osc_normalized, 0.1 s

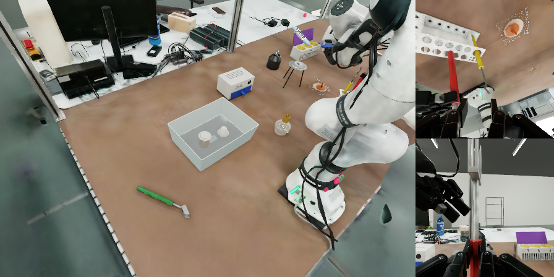R 154 -12 256, 98 -11 17, -11 -99 1, 16. L 223 20 307, -16 -70 -69, 86 -44 25, 38. Camera -57 1133 788, 48 -45 -76, -62 -78 7

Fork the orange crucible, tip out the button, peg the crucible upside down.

[-0.002, -0.001, -0.011, 0.004, 0.000, -0.001, 1.00, 0.000, 0.000, 0.000, 0.000, 0.000, 0.000, 0.15]
